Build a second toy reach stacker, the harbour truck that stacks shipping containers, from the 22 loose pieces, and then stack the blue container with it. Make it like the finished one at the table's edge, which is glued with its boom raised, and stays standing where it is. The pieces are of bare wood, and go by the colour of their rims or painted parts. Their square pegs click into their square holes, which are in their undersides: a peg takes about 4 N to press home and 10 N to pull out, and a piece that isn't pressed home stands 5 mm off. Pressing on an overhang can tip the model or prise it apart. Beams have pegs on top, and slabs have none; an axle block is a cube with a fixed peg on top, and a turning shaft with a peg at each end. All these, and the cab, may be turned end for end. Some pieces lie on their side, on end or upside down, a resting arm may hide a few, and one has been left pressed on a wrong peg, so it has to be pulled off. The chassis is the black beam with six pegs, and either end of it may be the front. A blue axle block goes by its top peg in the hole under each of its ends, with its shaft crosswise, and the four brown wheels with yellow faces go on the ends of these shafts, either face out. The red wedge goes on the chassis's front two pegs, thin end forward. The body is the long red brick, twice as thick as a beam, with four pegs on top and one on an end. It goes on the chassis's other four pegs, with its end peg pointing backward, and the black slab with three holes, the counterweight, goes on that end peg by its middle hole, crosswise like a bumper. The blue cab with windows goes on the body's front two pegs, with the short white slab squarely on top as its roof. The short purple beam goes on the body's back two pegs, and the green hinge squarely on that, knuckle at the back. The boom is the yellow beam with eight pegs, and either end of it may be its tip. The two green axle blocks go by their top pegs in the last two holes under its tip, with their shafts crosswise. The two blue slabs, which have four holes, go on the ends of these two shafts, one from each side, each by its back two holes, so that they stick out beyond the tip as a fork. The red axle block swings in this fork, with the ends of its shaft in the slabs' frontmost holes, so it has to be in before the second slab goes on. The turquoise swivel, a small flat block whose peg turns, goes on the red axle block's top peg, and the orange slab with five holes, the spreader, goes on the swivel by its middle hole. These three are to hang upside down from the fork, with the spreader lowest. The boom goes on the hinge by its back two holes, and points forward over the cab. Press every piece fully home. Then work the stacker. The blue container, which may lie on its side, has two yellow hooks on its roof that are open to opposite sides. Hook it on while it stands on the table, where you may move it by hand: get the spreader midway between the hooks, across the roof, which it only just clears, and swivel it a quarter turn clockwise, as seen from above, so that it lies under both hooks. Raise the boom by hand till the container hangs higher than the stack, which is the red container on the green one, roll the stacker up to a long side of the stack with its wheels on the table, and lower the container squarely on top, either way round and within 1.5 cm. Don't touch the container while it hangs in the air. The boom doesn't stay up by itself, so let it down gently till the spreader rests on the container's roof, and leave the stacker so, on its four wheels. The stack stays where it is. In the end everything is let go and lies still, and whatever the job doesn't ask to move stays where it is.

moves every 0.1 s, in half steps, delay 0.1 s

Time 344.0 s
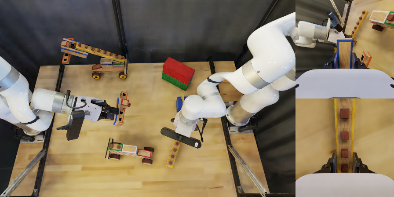C564 R540736320500600500593500463031e614600338 L465687321591541495541412526031e353599338

R504510500
R504508500
R504506500
R505504501
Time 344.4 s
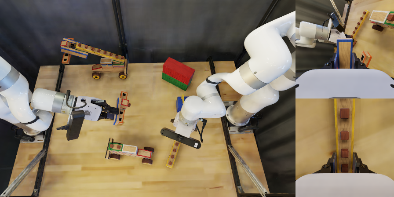C564 R540737319500600500593500463031e613600338 L465687321591541495541412526031e352600339

R503504501
R503504501
R503502501
R504502502
R503504501
R503504501
R504502502
R504502502
R503504501
R503500501 L504486500500502507490
R503498501 L507470500501504513490
R500480500 L523450488494510517490
R497460499 L534456482493514527490
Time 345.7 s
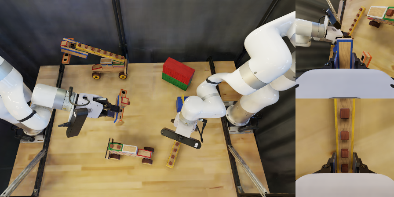C564 R541737320501600500593499463031e614600338 L465687323586551494551417524031e345601345

R474436495497496511490 L528456488495506512490
R458424492494494517490 L516466484
R427424487492492530490 L500500493
R403430481490488541490
